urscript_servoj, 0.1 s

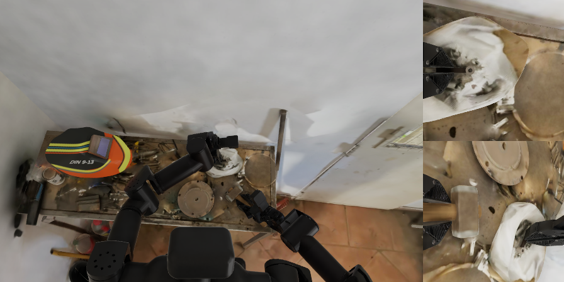R joints 17 -61 14 -134 -42 40 5, 340 -158 27, 46 51 -72, 73 -68 -2, 26. L joints -59 5 -64 -69 -18 59 -71, 522 -45 35, 3 -27 -96, -99 -11 0, 7. Camera 50 -25 1282, 41 2 -91, 7 -100 2
servoj([0.2946, -1.0632, 0.2428, -2.3394, -0.7314, 0.6916, 0.0912]) # right
rq_move(192) # right
servoj([-1.0336, 0.0843, -1.1130, -1.2024, -0.3182, 1.0220, -1.2469]) # left
rq_move(237) # left

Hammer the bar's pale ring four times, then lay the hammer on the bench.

servoj([0.2946, -1.0645, 0.2414, -2.3339, -0.7212, 0.6855, 0.0865]) # right
rq_move(255) # right
servoj([-1.0319, 0.0841, -1.1098, -1.2016, -0.3186, 1.0211, -1.2430]) # left
rq_move(255) # left
